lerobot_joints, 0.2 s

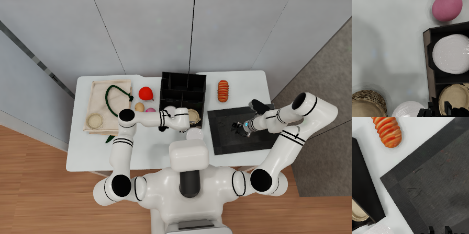R joints 87 51 -41 108 55 7 -54, 283 -269 130, 13 22 -97, -50 -83 -26, 22. L joints -78 -104 -36 -78 -62 75 14, 332 -4 114, 21 -5 -98, 96 -21 21, 23. Camera -40 37 1278, 34 0 -94, -4 -100 -1
{"right_j1.pos": 86.7, "right_j2.pos": 51.0, "right_j3.pos": -41.1, "right_j4.pos": 107.9, "right_j5.pos": 54.8, "right_j6.pos": 6.8, "right_j7.pos": -53.6, "right_grip.pos": 34, "left_j1.pos": -78.4, "left_j2.pos": -103.6, "left_j3.pos": -36.1, "left_j4.pos": -77.8, "left_j5.pos": -61.9, "left_j6.pos": 75.3, "left_j7.pos": 14.1, "left_grip.pos": 36}

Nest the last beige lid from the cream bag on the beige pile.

{"right_j1.pos": 86.7, "right_j2.pos": 51.0, "right_j3.pos": -41.1, "right_j4.pos": 107.9, "right_j5.pos": 54.8, "right_j6.pos": 6.8, "right_j7.pos": -53.6, "right_grip.pos": 36, "left_j1.pos": -72.9, "left_j2.pos": -97.4, "left_j3.pos": -34.5, "left_j4.pos": -86.3, "left_j5.pos": -60.0, "left_j6.pos": 75.2, "left_j7.pos": 12.9, "left_grip.pos": 37}
